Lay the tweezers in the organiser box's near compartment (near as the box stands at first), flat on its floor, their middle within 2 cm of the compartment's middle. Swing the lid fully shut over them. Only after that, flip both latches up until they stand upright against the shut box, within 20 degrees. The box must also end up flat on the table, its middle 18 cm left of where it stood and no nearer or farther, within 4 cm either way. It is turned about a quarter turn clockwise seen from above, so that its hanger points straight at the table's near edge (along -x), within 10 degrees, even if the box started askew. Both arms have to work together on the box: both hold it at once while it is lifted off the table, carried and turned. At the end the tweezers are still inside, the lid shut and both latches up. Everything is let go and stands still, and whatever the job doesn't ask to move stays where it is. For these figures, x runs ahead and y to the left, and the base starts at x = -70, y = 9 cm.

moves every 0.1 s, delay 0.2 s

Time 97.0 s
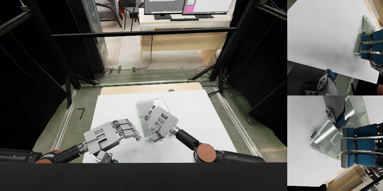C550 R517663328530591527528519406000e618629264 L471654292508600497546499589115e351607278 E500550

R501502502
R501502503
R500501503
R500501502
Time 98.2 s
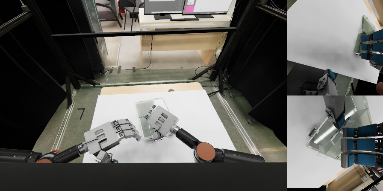C550 R517664330529592527528519406000e618628265 L471654292508600497546499589115e351607278 E500550

hold
hold
hold
hold
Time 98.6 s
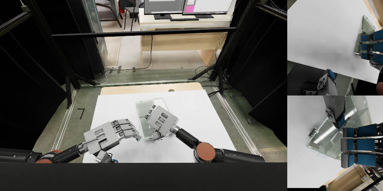C550 R517664330529592527528519406000e618628265 L471654292508600497546499589115e351607278 E500550

R500501500
R500502500
R500502500
R500500500
hold
R500500500
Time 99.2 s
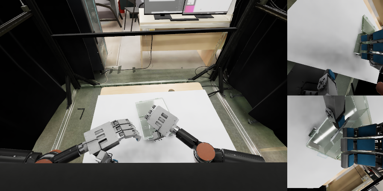C550 R517664330529592527528519406000e618628265 L471654292508600497546499589115e351607278 E500550

R500499500
hold
hold
hold
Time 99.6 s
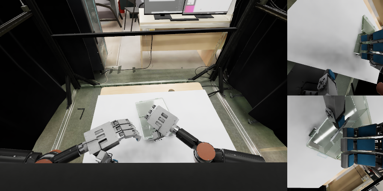C550 R517663330529592527528519406000e618628265 L471654292508600497546499589115e351607278 E500550

hold
R500500500500500500514
R500500500500500500506
R500499500
hold
R500499500500500500509
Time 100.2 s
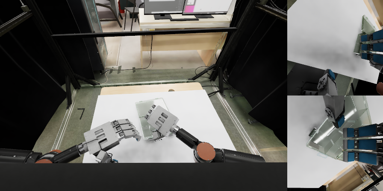C550 R517663330529592527528519406000e618628265 L471654292508600497546499589115e351607278 E500550

R500498500500500500508
R500498500500500500508
R500498500500500500505
R500498500500500500507
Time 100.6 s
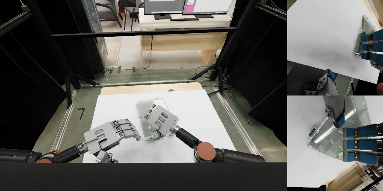C550 R517663330529592527528519406009e618628265 L471654292508600497546499589115e351607278 E500550

R500498500500500500505
hold
hold
hold
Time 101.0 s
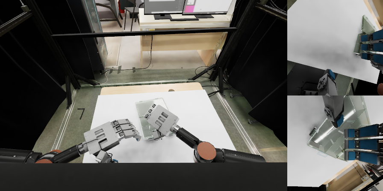C550 R517662330529592527528519406015e618628265 L471654292508600497546499589115e351607278 E500550

hold
R500496500
R500492500
R499489502
R499488503
R499490502
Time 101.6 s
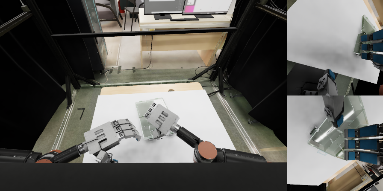C550 R518658330529592527528519406015e618627266 L471654292508600497546499589115e351607278 E500550

R498492506499501501515
R498492509498502501515
R498491510498502501507
R497490510498503501500 Le503497506
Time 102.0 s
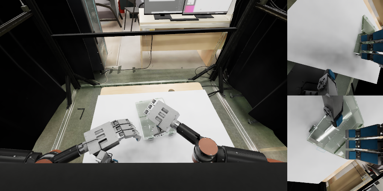C550 R517655333529592525526517405027e617626269 L471654292508600497546499589115e352607278 E500550

R498492508 Le503496507
R497495509497504502516 L503501501
R497497513495507503516 L505501502500499499500
R497497513494507504507 L506501501
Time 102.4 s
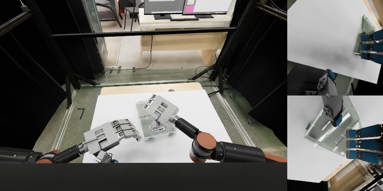C550 R516652337529594520521515403036e614625272 L472654293508600497546499589115e352607279 E500550

R498498508496505502500 L504501500
R498498509496505502515 L504501501
R497498512495507503515 L506501502
R497497513494507503507 L507501502
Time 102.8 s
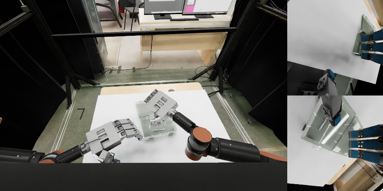C550 R515651342526596509510507401052e609623275 L474654293508600497545499589115e354608279 E500550

R497498508496504502500e495492511 L504501501
R498498508497505502515e495492512 L504501501
R498499512495507502515 L505501501
R496498514494507503507 L506501501
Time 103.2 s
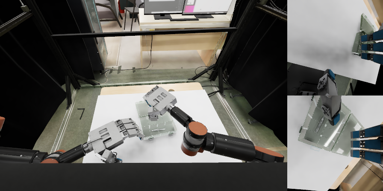C550 R514651347523597500501499400065e605620278 L477654294508600497545499589115e356609279 E500550

R497498509496505503500 L504501501
R498499509497505502514 L504501501
R498501512495506502514e493488513 L505502501
R497500513494507503507e493486515 L506501501
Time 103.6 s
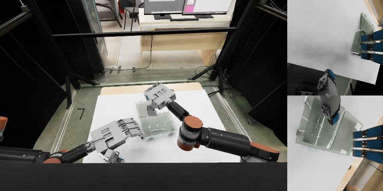C550 R513650351519598492493493400075e601618281 L478655294508600497545499589115e358610280 E500550

R499500511497505502500 L505501501e507498506
R498501509497504502513 L504501501
R498502509496505502513 L504501501499500500500
R497501509497504502506e495488511 L503501501
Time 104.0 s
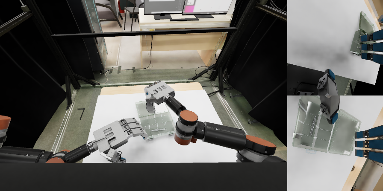C550 R513651356514598484485486402086e598614285 L480655295509600497545499589115e360610280 E500550

R498502508497504501500e498487512 L503501501
R500502509498504500500 L503501501
R498501506498503501500 L503501501
R499501504
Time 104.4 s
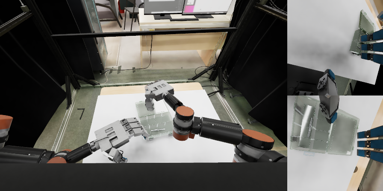C550 R512652359511597478479481404091e596610288 L482655295509600496545500589115e361610281 E500550

R499501504498501501512e500493507 L501500500
R499501504498502501512e500491508 L502500501
R500500505499502501506 L502501501
R499501504499502501500
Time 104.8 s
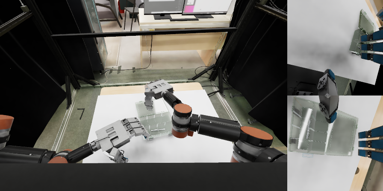C550 R511652361509596475476478405101e594608289 L483655295509600496545500589115e362611281 E500550

R499502504499502500500 L501500500
R499501503498501500500 L502500500
R499500502498501501500
R499501502 L501501501
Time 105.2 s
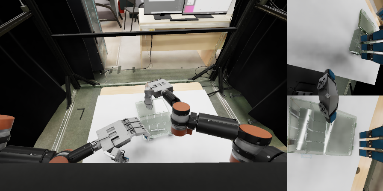C550 R511653363508596473474475407102e593606290 L483655295509600496545500589115e363611281 E500550

R499501502499501500500e500494505
R499501502e500493506 L501500500
R500500503500501500500
R500501503 L501501500
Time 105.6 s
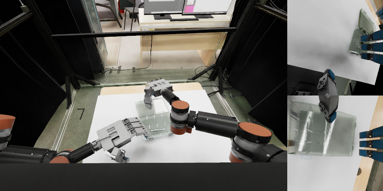C550 R510653364506596471473474407102e592604291 L483656296508600496545500589115e363611281 E500550

R499501502499501501500 L501501501
R499501502 L501500500
R500501502499501500500 L501500500
R500501502 L502500500
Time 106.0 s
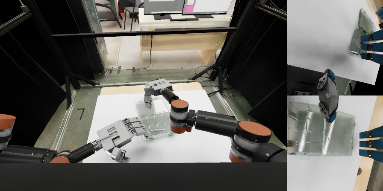C550 R510653365505595470471473408102e591603292 L484656296508600496545500589115e364611281 E500550

R499500502499501501500
R499501502
Re500495504 L501501501
Re501495504
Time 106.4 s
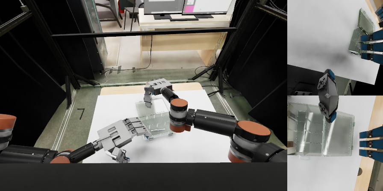C550 R510654366504595469470471409102e590602292 L484656296509600496545500589115e364611282 E500550

hold
hold
hold
hold
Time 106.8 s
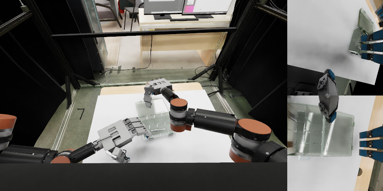C550 R510653366504595469470471409102e590602293 L484656296509600496545500589115e364611282 E500550

hold
R500504500500501500500 L500502500
R500507500 L500503500
R500508500 L500503500
R500507500 L500503500
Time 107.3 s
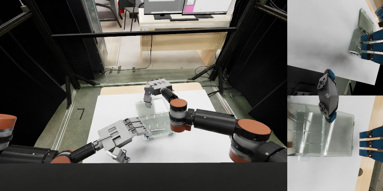C550 R510655366503595469470471409102e590602292 L484656296509600496545500589115e364611282 E500550

R500506500500501500500 L500503500
R500506500 L501502500
R500506500 L501502500
R501504500
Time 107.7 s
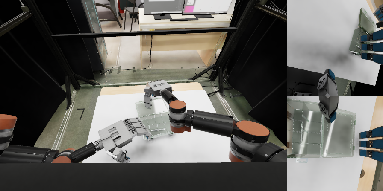C550 R510658366503595469469471409102e589603291 L485657296509600496545500589115e364611281 E500550

R500503499
R500504499e500496503 L500502500
R500504500e500496504 L500502500
R501503501 L500502500501500501500
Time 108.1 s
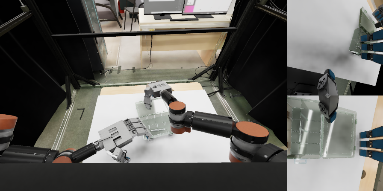C550 R510659366503595468469471410102e589603291 L485658296509600496545500589115e365611281 E500550

R500503500
R500503500
R500503500 L500501500
R500503499
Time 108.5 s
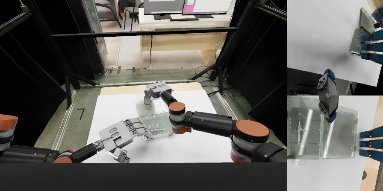C550 R510660366503595469469471409102e589603292 L485658296508600497545500589115e365612281 E500550

R500503499 L500502500
R500503500
R500502500
R500502500 L500501500
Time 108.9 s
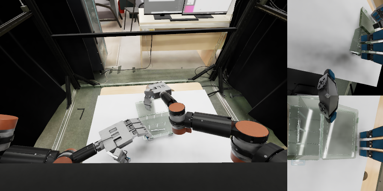C550 R510661366503595469469471409102e589603291 L485659296508600497545500589115e365612281 E500550

R500503500 L500502500
R500503500
R500503499 L500501500
R500502499 L501501500
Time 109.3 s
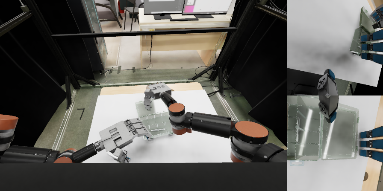C550 R510662366503595469469471409102e589603291 L485659296508600497545500589115e365612281 E500550

Re500496503
Re500496503
hold
hold
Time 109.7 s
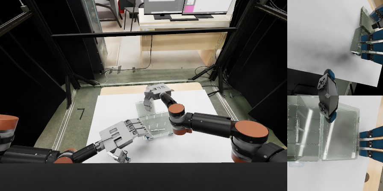C550 R510663366503595469469471409102e589603291 L485659296508600497545500589115e365612281 E500550

L500502500
L500503500
hold
L500502500
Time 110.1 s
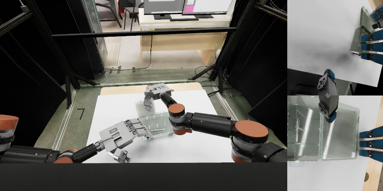C550 R510663366503595469469471409102e589603291 L485660296508600497545500589115e365612281 E500550

L500502500
hold
L500502500
L500503500
